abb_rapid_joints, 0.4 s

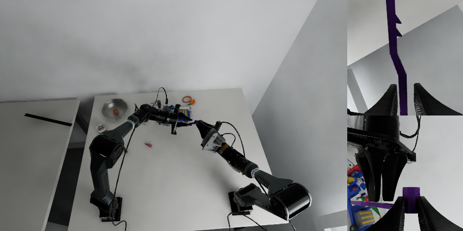R joints 21 67 -16 -21 -45 -43, 286 -125 262, 81 58 -2, 32 -43 84, 18. L joints -28 111 -81 -75 53 -49, 327 -76 220, 1 -90 -44, 89 -19 41, 21. Camera -187 15 1029, 57 -2 -82, -4 -100 -1
T_ROB_R: MoveAbsJ [21.3,66.5,-16.4,-21.0,-44.8,-42.6], vmax, fine, tool0;
T_ROB_R: g_MoveTo 17.7;
T_ROB_L: MoveAbsJ [-28.2,111.3,-80.7,-75.3,53.0,-48.9], vmax, fine, tool0;
T_ROB_L: g_MoveTo 20.7;

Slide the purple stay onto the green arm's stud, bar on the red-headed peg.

T_ROB_R: MoveAbsJ [20.4,68.2,-18.2,-19.6,-42.5,-40.1], vmax, fine, tool0;
T_ROB_R: g_MoveTo 0.0;
T_ROB_L: MoveAbsJ [-27.2,105.9,-82.4,-59.0,52.4,-48.8], vmax, fine, tool0;
T_ROB_L: g_MoveTo 20.9;
